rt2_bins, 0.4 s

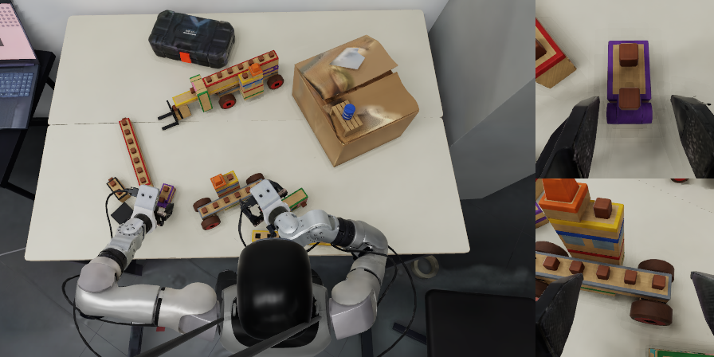R 285 39 126, 69 50 -53, 59 -81 1, 78. L 289 296 37, 67 -22 -71, -31 -95 1, 51. Camera 14 3 1034, 32 0 -95, -2 -100 -1

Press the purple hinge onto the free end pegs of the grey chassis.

0 128 128 128 128 128 128 10 139 125 116 128 128 128 100
